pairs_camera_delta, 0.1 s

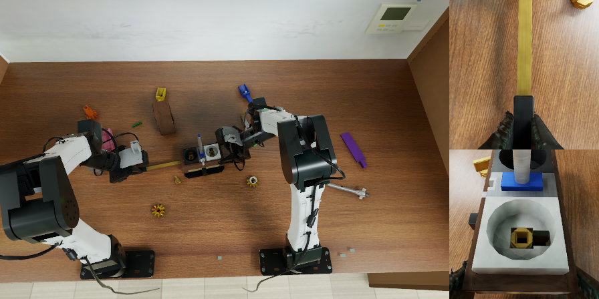R -14 11 919, -81 40 43, -21 -88 41, 64. L -276 64 893, 49 26 83, 23 88 -41, 14. Camera 878, 2 -43 -90

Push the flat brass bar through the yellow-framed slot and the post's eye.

R: position x=-3 y=+1 z=-3 rotation rx=+0.0 ry=-0.3 rz=-0.1 grip=-4 | L: position x=+3 y=-1 z=+0 rotation rx=+0.4 ry=+1.3 rz=+0.0 grip=-4
